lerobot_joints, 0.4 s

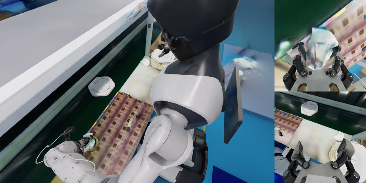R joints -124 -62 167 -130 4 -39 79, 258 -440 281, 77 33 -54, 39 -92 -1, 120. L joints 56 -38 -61 -74 19 -33 -70, 436 374 36, 16 -38 -91, -55 -80 25, 89. Camera 48 363 845, 26 -52 -81, -89 -45 0
{"right_j1.pos": -124.0, "right_j2.pos": -61.8, "right_j3.pos": 166.5, "right_j4.pos": -129.9, "right_j5.pos": 3.6, "right_j6.pos": -38.7, "right_j7.pos": 78.6, "right_grip.pos": 100, "left_j1.pos": 56.1, "left_j2.pos": -37.9, "left_j3.pos": -61.5, "left_j4.pos": -73.7, "left_j5.pos": 19.3, "left_j6.pos": -32.9, "left_j7.pos": -70.0, "left_grip.pos": 74}

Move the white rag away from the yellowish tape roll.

{"right_j1.pos": -124.0, "right_j2.pos": -61.8, "right_j3.pos": 166.5, "right_j4.pos": -129.9, "right_j5.pos": 3.6, "right_j6.pos": -38.7, "right_j7.pos": 78.6, "right_grip.pos": 100, "left_j1.pos": 54.6, "left_j2.pos": -35.6, "left_j3.pos": -58.5, "left_j4.pos": -71.9, "left_j5.pos": 17.6, "left_j6.pos": -34.4, "left_j7.pos": -68.3, "left_grip.pos": 37}
